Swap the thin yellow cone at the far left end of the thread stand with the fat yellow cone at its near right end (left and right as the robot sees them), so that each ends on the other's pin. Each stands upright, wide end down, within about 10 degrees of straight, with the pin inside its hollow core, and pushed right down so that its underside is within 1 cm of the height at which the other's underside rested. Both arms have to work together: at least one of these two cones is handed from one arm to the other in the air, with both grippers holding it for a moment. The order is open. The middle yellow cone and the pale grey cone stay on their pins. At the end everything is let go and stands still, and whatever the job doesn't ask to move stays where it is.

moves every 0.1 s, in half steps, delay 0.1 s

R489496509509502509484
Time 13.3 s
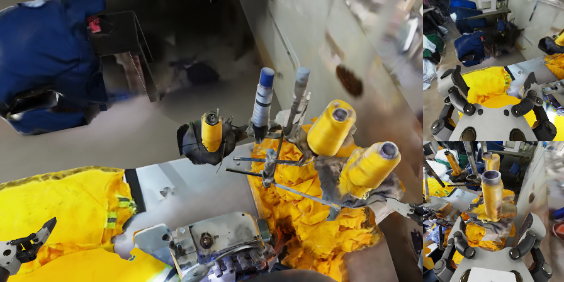C561 R603674325446528579582497557121e603698217 L407669307506526596600502493121e443699196

R478490516520504518484
R463490531522504522490e439522510
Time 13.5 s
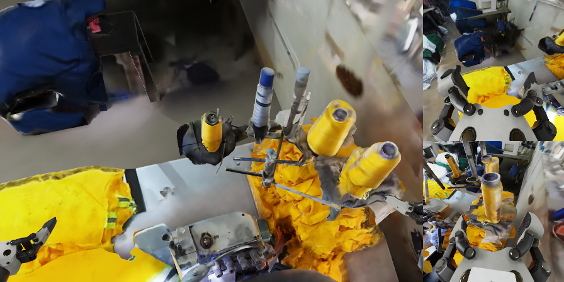C561 R603674326446525580583497556116e602698218 L407669307506526596600502493121e443699196

R460492541518504520500e449516513
R469496529511500513500
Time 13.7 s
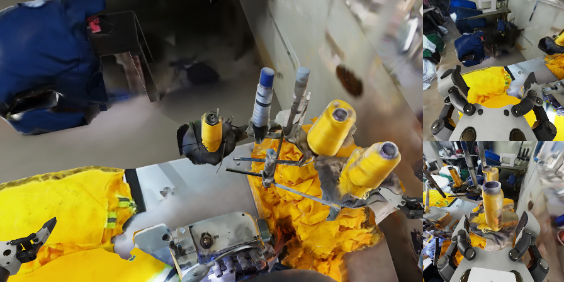C561 R600672328446514583584498554106e595701219 L407669307506526596600502493121e443699196

R478498524505500507500
R482498526
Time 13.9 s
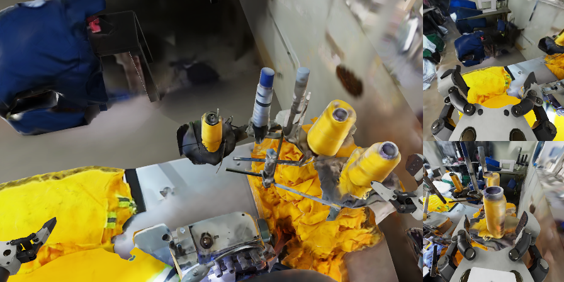C561 R597672332446508584584500554106e592702220 L407669307506526596600502493121e443699196

R480496526e514496503
R484496521e525494494
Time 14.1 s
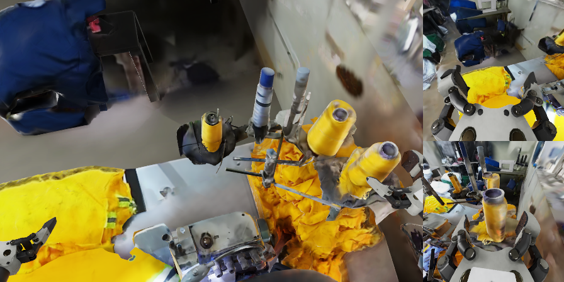C561 R594672335447507584584500554106e591702222 L407669307506526596600502493121e443699196

R489506515
R491506513
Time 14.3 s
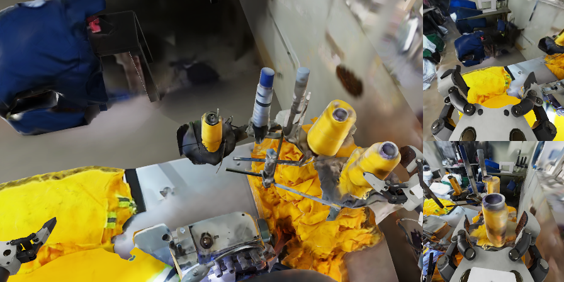C561 R593672337446507584584500554106e593702222 L407669307506526596600502493121e443699196

R493500513e520494496
R493498513e527492490
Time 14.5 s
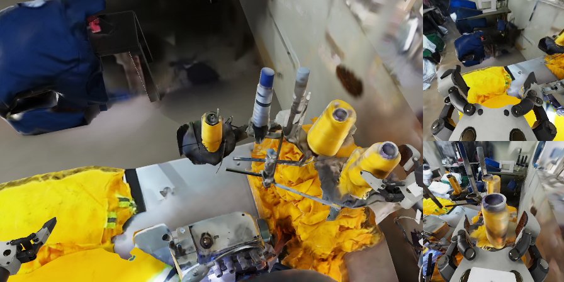C561 R592672338446507584584500554106e593702222 L407669307506526596600502493121e443699196

R493506509
R493506509
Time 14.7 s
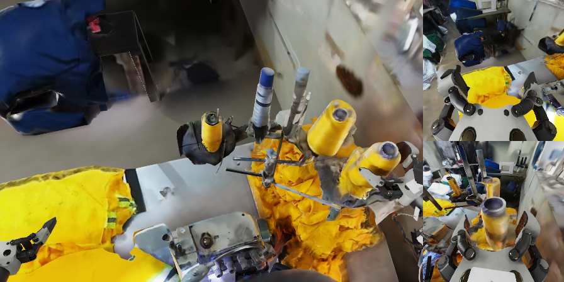C561 R591671339446507584584500554106e596701222 L407669307506526596600502493121e443699196

R497502506
R500498504e514494495
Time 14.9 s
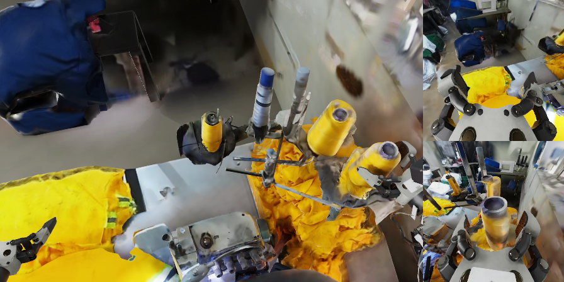C561 R591672340446507584584500554106e596701222 L407669307506526596600502493121e443699196

Re515494493
R500504500
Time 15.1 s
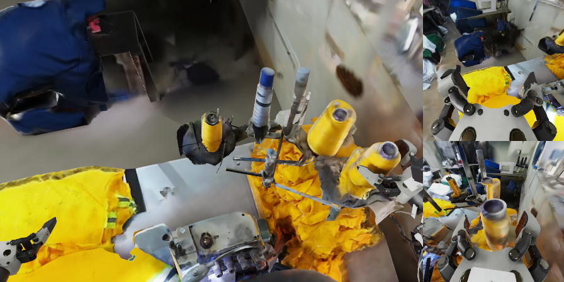C561 R591671340446506584584500554106e597701222 L407669307506526596600502493121e443699196

hold
hold
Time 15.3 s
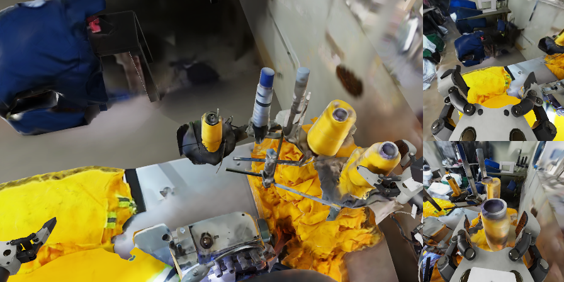C561 R591672340446507584584500554106e598700221 L407669307506526596600502493121e443699196

hold
R500502500500500500460
R500502500500500500460
